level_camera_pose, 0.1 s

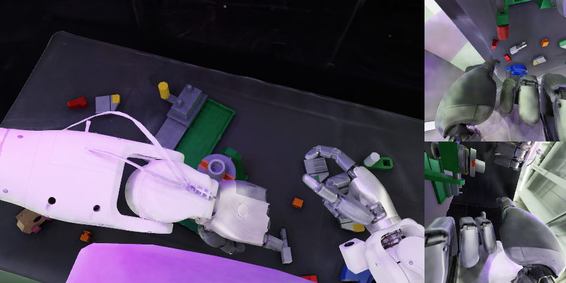R 170 597 202, -94 -6 33, -26 -49 -83, 46, tips -49 -66 202, -45 -120 202, -21 -75 99, -2 -79 92, 15 -87 82. L 68 633 82, 18 98 -10, 97 -17 16, 28, tips -46 79 197, -45 116 198, -20 75 102, 0 77 96, 19 83 84. Camera 796, 0 92 40, 100 0 0
R542649300406494533474451417046t500500500i500500500m500500500r500500500l500500500 L517658270518598490597483516028t500500500i500500500m500500500r500500500l500500500

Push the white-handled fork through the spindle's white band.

R542649301406494533474451417048 L519661268516599495598485512027
